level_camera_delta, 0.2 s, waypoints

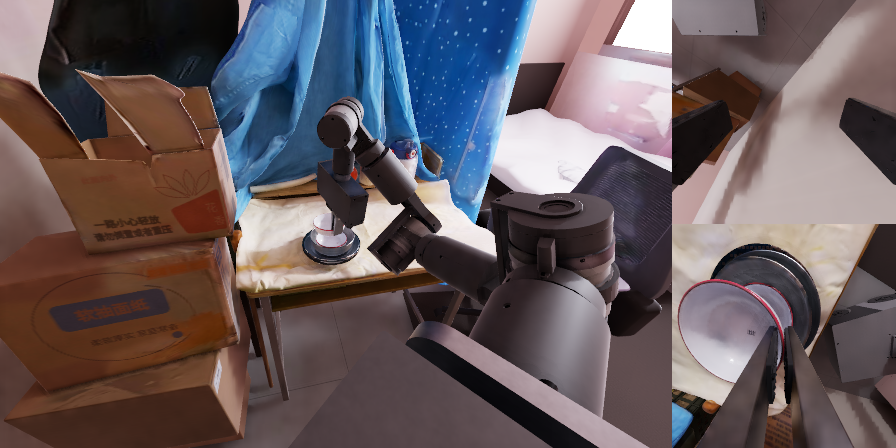R 11 475 582, -5 100 7, 48 8 -88, 4. L -507 260 -279, -17 96 20, -62 5 -78, 86. Base. Head -51 37. Camera 591, 1 62 78, 100 -2 0

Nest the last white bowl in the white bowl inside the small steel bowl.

R503520494501499500496 L500500501500500500500 B500500500 E501500
